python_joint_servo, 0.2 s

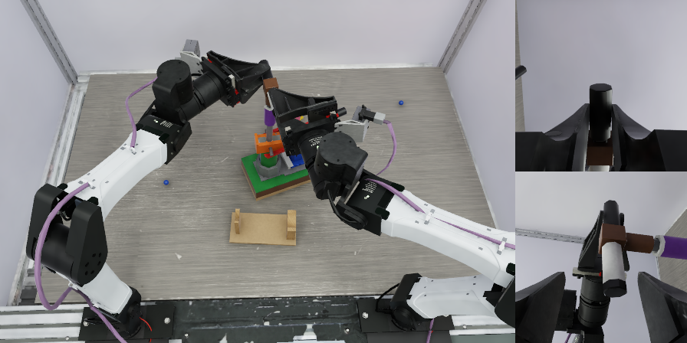R joints 54 69 55 15 42 80, 308 -34 366, 98 21 1, 5 -15 -99, 70. L joints -26 92 72 21 23 -90, 407 -1 355, 66 -75 0, -1 0 100, 20. Camera -182 16 959, 51 -1 -86, -3 -100 -1
right.servo_j([0.938, 1.202, 0.965, 0.258, 0.729, 1.394])
right.gripper.move(0.070)
left.servo_j([-0.457, 1.613, 1.259, 0.361, 0.402, -1.564])
left.gripper.move(0.020)

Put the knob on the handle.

right.servo_j([0.978, 1.239, 1.096, 0.142, 0.814, 0.757])
left.gripper.move(0.006)
